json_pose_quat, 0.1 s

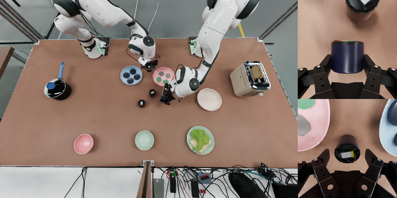R 198 15 54, -17 0 -99, 2 -100 0, 79. L 503 143 45, -10 -34 -93, -96 26 1, 58. Camera 822 24 940, -33 -1 -94, 0 100 -1
{"right": {"position": [0.198, 0.015, 0.054], "rotation": [0.001, 0.996, 0.009, -0.086], "gripper": 0.079}, "left": {"position": [0.503, 0.143, 0.045], "rotation": [0.145, 0.597, -0.782, 0.107], "gripper": 0.058}}

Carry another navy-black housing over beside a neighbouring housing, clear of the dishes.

{"right": {"position": [0.192, 0.015, 0.025], "rotation": [0.002, 0.996, 0.008, -0.086]}, "left": {"position": [0.506, 0.142, 0.036], "rotation": [0.143, 0.597, -0.782, 0.109], "gripper": 0.035}}
